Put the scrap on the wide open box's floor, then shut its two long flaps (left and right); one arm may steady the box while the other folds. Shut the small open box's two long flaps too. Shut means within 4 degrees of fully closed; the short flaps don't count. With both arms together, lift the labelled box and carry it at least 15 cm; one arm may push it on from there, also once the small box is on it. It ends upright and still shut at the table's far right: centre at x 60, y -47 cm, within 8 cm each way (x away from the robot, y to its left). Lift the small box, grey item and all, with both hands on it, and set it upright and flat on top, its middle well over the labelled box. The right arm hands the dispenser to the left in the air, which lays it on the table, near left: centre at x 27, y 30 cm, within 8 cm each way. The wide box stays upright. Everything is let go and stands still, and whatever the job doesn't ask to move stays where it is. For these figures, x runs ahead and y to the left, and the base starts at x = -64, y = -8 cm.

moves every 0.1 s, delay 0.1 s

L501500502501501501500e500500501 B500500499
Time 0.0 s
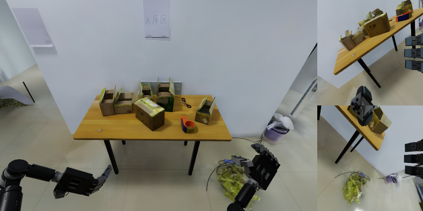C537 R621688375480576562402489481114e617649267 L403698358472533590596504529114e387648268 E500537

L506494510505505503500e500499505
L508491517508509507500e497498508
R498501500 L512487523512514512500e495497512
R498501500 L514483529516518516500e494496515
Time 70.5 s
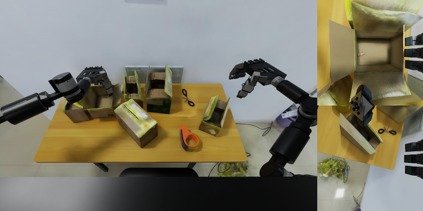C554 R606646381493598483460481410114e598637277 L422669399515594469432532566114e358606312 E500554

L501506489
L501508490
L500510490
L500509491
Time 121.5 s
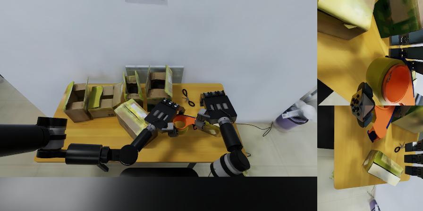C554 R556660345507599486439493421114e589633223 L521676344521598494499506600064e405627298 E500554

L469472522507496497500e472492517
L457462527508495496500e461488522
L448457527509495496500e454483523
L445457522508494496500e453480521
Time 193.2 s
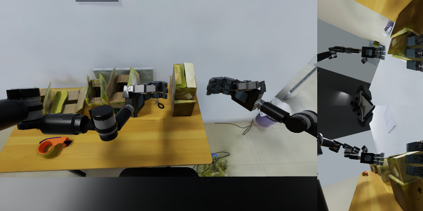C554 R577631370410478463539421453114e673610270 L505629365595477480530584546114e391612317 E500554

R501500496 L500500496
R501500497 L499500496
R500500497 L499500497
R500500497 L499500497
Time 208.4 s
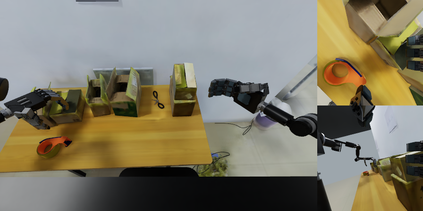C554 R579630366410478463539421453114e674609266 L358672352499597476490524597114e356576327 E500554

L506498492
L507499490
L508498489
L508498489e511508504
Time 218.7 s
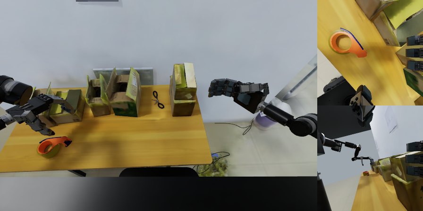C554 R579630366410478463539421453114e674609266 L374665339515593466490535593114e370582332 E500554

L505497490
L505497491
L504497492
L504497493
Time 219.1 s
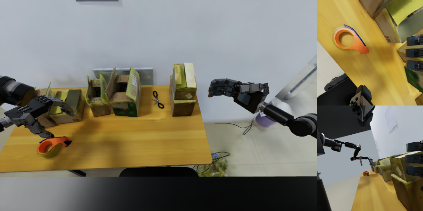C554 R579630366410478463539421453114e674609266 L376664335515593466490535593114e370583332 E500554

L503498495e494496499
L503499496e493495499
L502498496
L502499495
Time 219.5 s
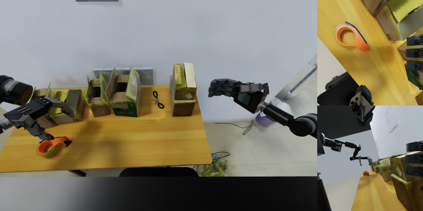C554 R579630366410478463539421453114e674609266 L377663333515593466490536593114e370582332 E500554

L502499495
L502499496
L502499497e492495499
L502499497e491493499
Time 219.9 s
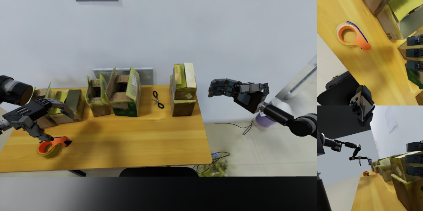C554 R579630366410478463539421453114e674609266 L378662331515593466490535593114e369582332 E500554

L501499497
L501499497
L501499498
L501500498
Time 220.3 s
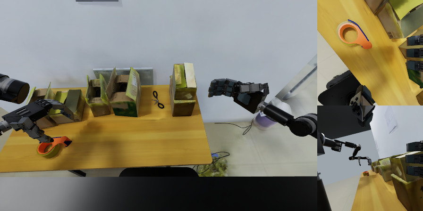C554 R579630366410478463539421453114e674609266 L378662330515593466490536593114e368580332 E500554

L501500498
L501500498e493496499
L501500498e493495499
L501499498
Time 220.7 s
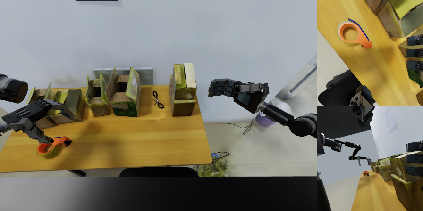C554 R579630366410478463539421453114e674609266 L379661329515593466490535593114e367580331 E500554

L501499498
L501499498
L501500498
L501500498
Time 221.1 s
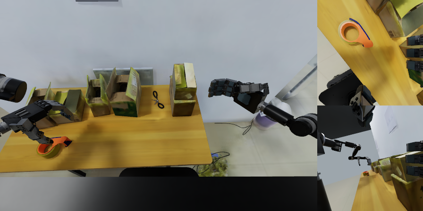C554 R579630366410478463539421453114e674609266 L379661328515593466490536593114e366579331 E500554

Le495497499
Le495496499
hold
hold
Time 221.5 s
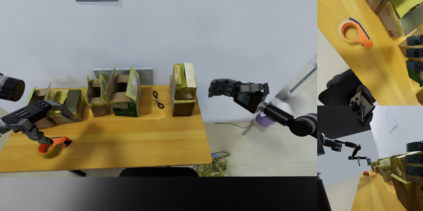C554 R579630366410478463539421453114e674609266 L379661328515593466490535593114e365579331 E500554

hold
hold
hold
hold
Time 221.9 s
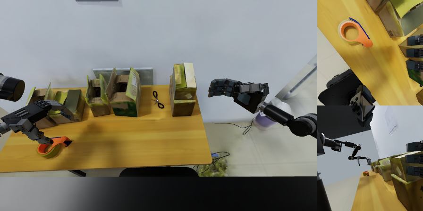C554 R579630366410478463539421453114e674609266 L380661328515593466490535593114e365579331 E500554

hold
hold
hold
hold
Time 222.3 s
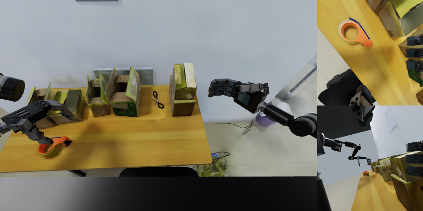C554 R579630366410478463539421453114e674609266 L380661328515593466490535593114e365579331 E500554

hold
hold
hold
hold
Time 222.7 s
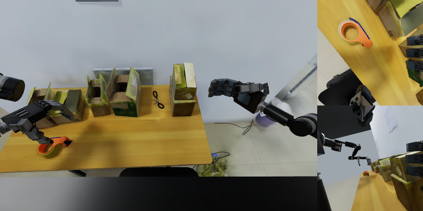C554 R579630366410478463539421453114e674609266 L380661328515593466490535593114e365579331 E500554

done
